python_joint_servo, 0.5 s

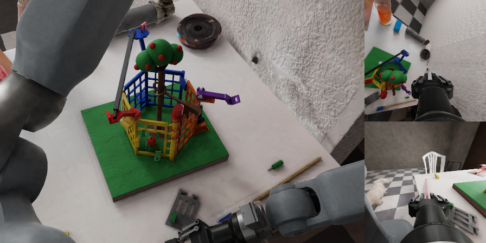R joints -27 43 -69 105 34 4 -5, 270 84 24, 16 89 -44, 99 -16 2, 23. L joints -8 -76 22 -74 -153 10 -77, 645 -122 382, 40 -52 -76, 33 -70 64, 16. Camera 66 184 845, 51 -28 -81, -38 -92 8
right.servo_j([-0.472, 0.756, -1.210, 1.827, 0.587, 0.062, -0.085])
right.gripper.move(0.023)
left.servo_j([-0.142, -1.329, 0.386, -1.292, -2.677, 0.174, -1.347])
left.gripper.move(0.016)

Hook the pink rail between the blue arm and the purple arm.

right.servo_j([-0.473, 0.776, -1.208, 1.811, 0.597, 0.062, -0.087])
right.gripper.move(0.024)
left.servo_j([-0.143, -1.328, 0.386, -1.291, -2.679, 0.172, -1.345])
left.gripper.move(0.017)
